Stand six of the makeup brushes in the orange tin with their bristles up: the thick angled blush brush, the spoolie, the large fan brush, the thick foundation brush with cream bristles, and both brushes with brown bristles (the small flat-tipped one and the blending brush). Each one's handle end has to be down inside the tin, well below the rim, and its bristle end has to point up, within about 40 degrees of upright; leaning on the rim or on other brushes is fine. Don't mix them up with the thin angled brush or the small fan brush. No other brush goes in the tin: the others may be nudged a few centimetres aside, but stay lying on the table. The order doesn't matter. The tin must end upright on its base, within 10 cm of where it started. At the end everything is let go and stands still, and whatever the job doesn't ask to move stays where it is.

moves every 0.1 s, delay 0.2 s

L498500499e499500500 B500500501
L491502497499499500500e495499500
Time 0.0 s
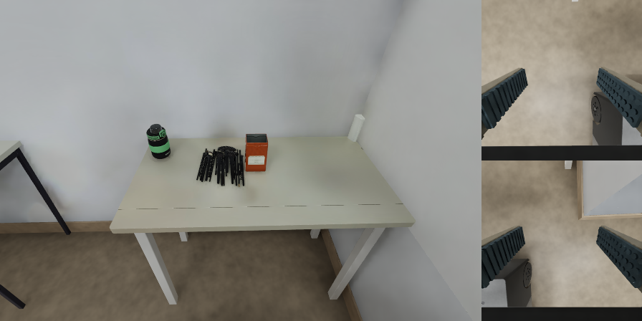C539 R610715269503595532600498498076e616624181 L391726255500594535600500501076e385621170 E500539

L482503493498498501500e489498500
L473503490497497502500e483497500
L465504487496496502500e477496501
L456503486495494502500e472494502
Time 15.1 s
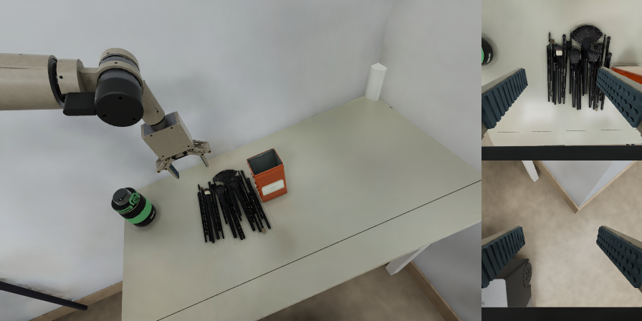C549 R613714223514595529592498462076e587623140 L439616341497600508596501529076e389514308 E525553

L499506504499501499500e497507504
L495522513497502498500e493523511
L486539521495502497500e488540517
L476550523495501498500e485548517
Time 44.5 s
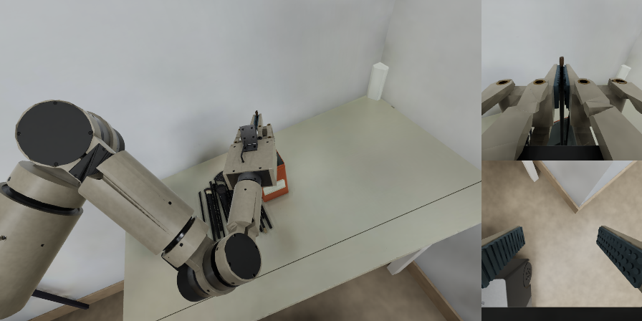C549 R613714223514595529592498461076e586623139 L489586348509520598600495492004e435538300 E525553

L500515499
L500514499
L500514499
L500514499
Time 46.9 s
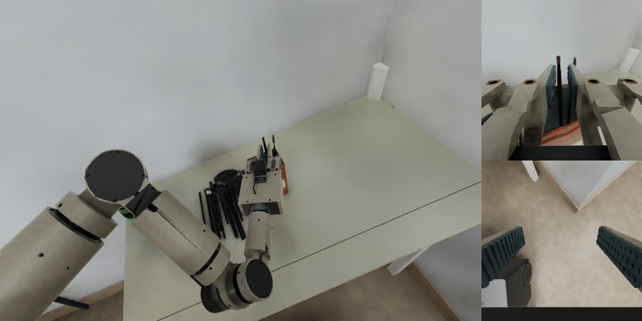C549 R613714223514595529592498461076e586623139 L489609347509520598600495492014e436560299 E525553

L497494490498500500500e496504502
L495492492e493502505
L492492495497499500500
L491490497496499500500
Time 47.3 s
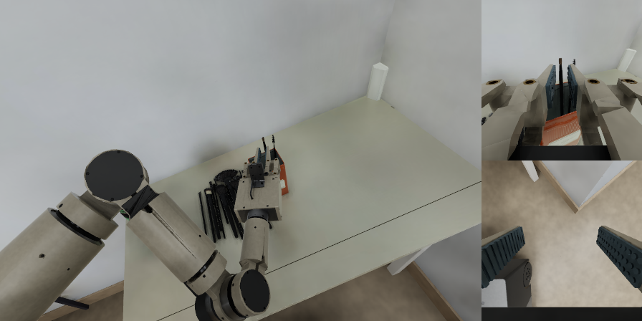C549 R613714223514595529592498461076e586623139 L488606342509521597600495492014e436560300 E525553

L491490498496499500500
L492490498497499500500
L492490498497500499500
L491490497496500499500
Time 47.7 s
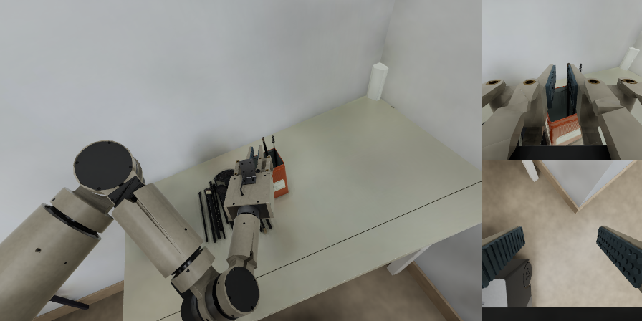C549 R613714223514595529592498461076e586623139 L484602341507526596600494494014e433557302 E525553

L491490497496499500500
L492490498497499500500
L492490498497499500500
L491490497497499500500e491500506
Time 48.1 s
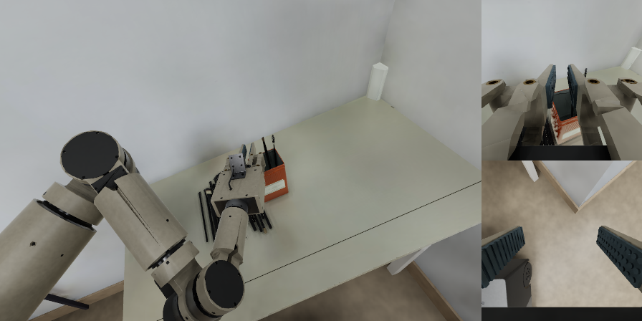C549 R613714223514595529592498461076e586623139 L480598340507531595600493495014e429554305 E525553

L492491497497500500500e491502505
L496497499
hold
hold
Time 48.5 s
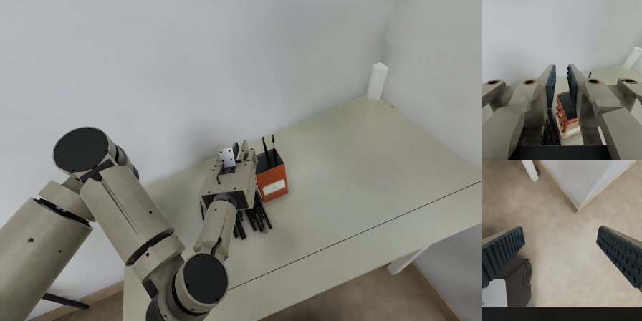C549 R613714223514595529592498461076e586623139 L477594339506535593600493496014e426554307 E525553

hold
L498503502499499501500e498500501
L490512507495497504500e493499504
L478525512490495507500e485497508
L468535516485494510500e478496511
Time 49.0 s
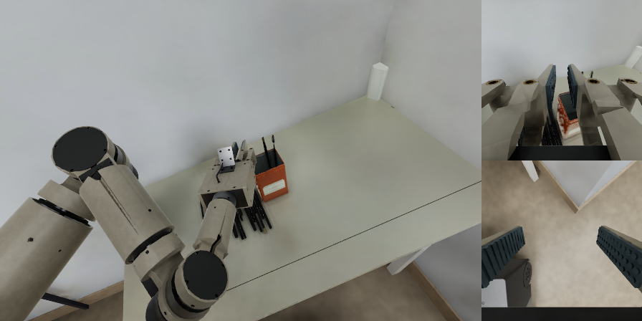C549 R613714223514595529592498461076e586623139 L476596339504538593600495497014e425553307 E525553

L459542515480492511500e472495513
L453547509476490509500e468494513
L452548501473490506500e465494512
L455546493470490503500e461494511
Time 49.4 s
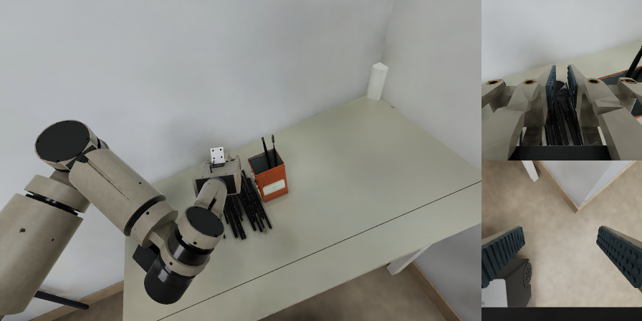C549 R613714223514595529592498461076e586623139 L461613345488560579599511507014e415552312 E525553

L461542484469489498500e461495509
L471535478471489493500e461495506
L482526476474490490500e462495504
L493517477477491488500e466496502
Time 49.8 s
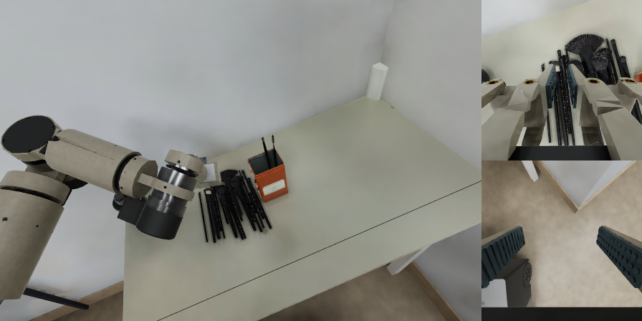C549 R613714223514595529592498461076e586623139 L443632340478588542597517515014e399549316 E525553

L500510480480491487500e469497500
L505504485485492487500e474498499
L506500490490494489500e480499499
L504499495494496494500e488499499
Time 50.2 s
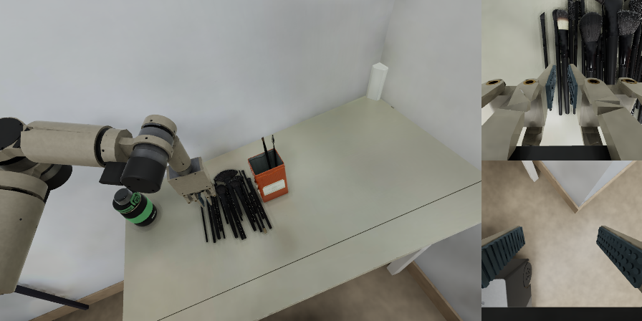C549 R613714223514595529592498461076e586623139 L441639330492599507597506523014e386548317 E525553

L501499499498499498500e496500500
hold
hold
hold
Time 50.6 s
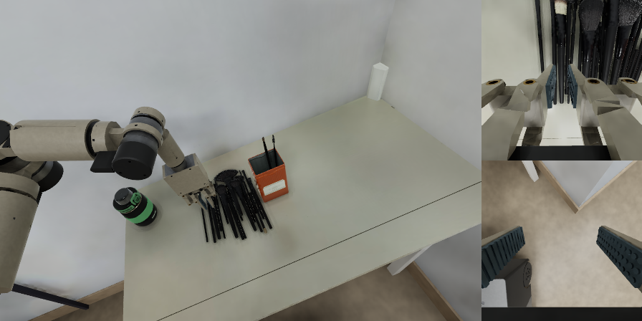C549 R613714223514595529592498461076e586623139 L442639328500600500596500527014e381548317 E525553

hold
L500505502
L499511504
L498513505
L498513505
L498513505
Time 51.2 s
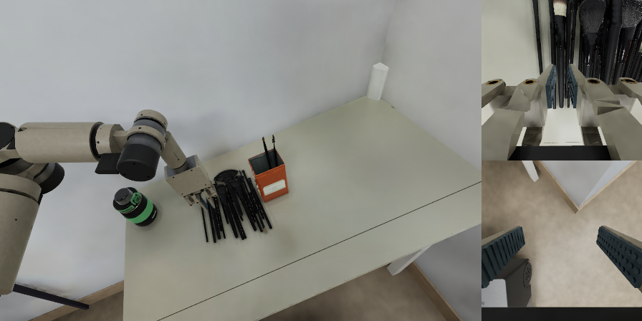C549 R613714223514595529592498461076e586623139 L442642329500600500596500527014e381549317 E525553

L498509503
L499505501
L500505501
L500505501
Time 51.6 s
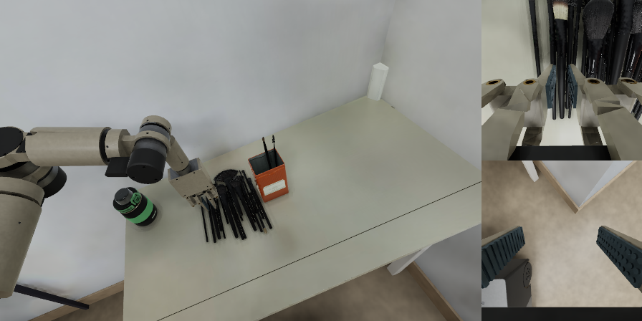C549 R613714223514595529592498461076e586623139 L441646331500600500596500527014e381552317 E525553

L500504500
L500504500
L500504500
L494503498
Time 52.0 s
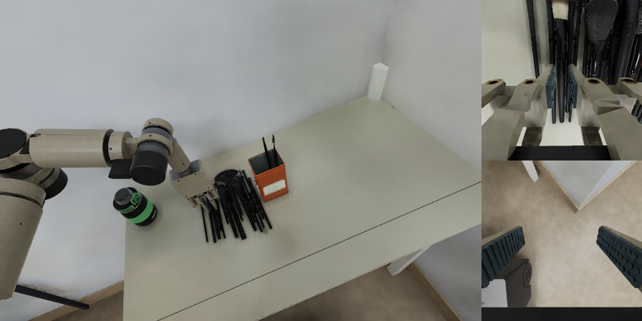C549 R613714223514595529592498461076e586623139 L441648331500600500596500527014e381553317 E525553

L488501497
L486500496
L486500496
L486500496
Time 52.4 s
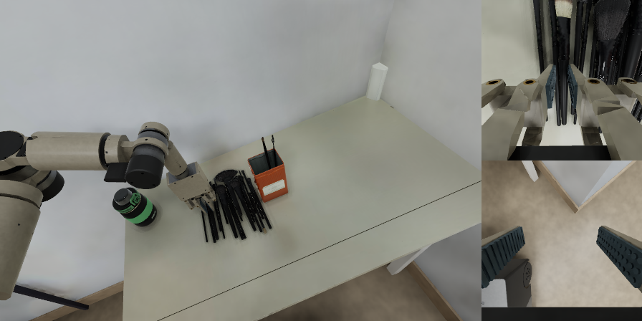C549 R613714223514595529592498461076e586623139 L438649330500600500596500527014e378553316 E525553

L489500497
L500500500
L510500503
L513500504
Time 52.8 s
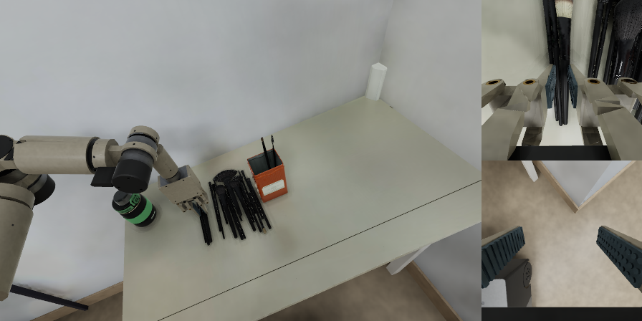C549 R613714223514595529592498462076e586623139 L434649329500600500596500527014e374554316 E525553

L506502507
L499503510
L497503511
L497503511
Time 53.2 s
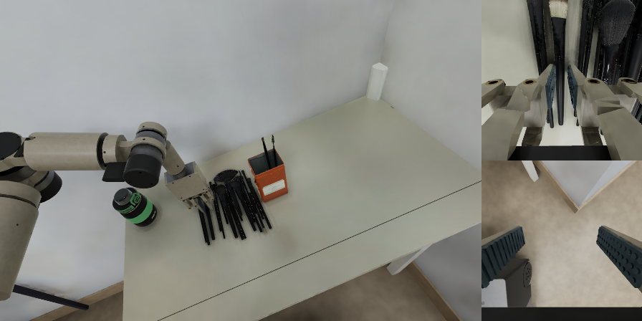C549 R613714223514595529592498461076e586623139 L437650332500600500596500527014e377554316 E525553

L497503510
L496502510
L500500500 B500500500
L500500500
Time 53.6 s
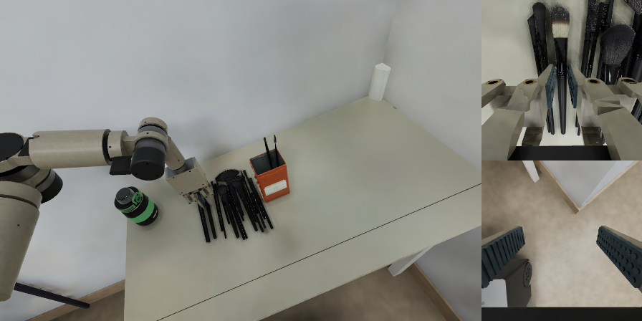C548 R615713224514595529592498462076e588622140 L437649337500600500596500527014e379553317 E525553

L499499502
hold
hold
hold
